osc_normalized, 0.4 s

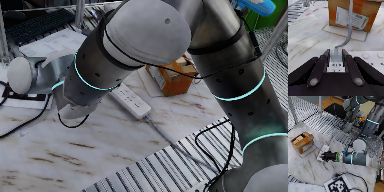R 605 -23 75, 18 -86 -47, -98 -20 -1, 25. Camera -21 472 794, 49 -53 -70, -55 -81 23

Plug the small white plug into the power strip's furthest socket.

[-0.001, -0.002, -0.019, -0.009, -0.008, 0.013, 1.00]
